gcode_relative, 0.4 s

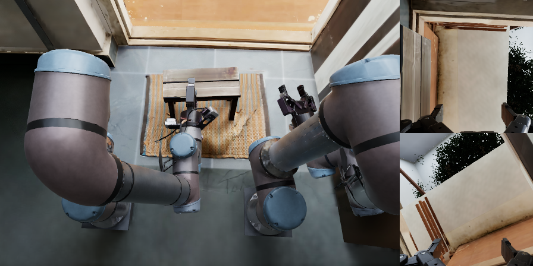R 416 -342 343, 96 29 6, 28 -84 -46, 87. L 426 -2 313, 100 0 1, -1 5 100, 87. Camera -49 -50 1170, 32 2 -95, 4 -100 0

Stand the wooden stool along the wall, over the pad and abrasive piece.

T1 G91 G1 X0.0 Y0.0 Z0.0 A0.0 B0.0 C0.0 S87.6
T2 G91 G1 X-3.1 Y-5.0 Z-2.4 A0.6 B0.0 C-1.0 S87.6
